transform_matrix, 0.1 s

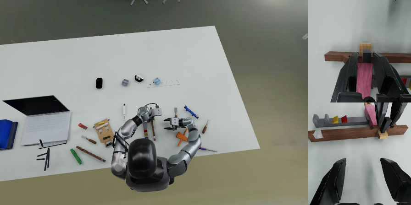R 274 -132 36, 9 89 -46, 100 -8 3, 49. L 327 -46 46, 0 -29 -96, -100 -7 2, 21. Camera 24 -35 1083, 38 -3 -93, -7 -100 0
right matrix: 0.008 0.996 0.091 0.274 0.457 -0.085 0.886 -0.132 0.890 0.034 -0.455 0.036; gripper: 0.049
left matrix: 0.078 -0.997 0.001 0.327 -0.953 -0.075 -0.295 -0.046 0.294 0.022 -0.955 0.046; gripper: 0.021

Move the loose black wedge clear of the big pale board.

right matrix: 0.007 0.996 0.090 0.275 0.457 -0.083 0.886 -0.132 0.890 0.035 -0.456 0.037; gripper: 0.050
left matrix: 0.074 -0.997 0.001 0.327 -0.953 -0.071 -0.295 -0.046 0.295 0.021 -0.955 0.047; gripper: 0.023
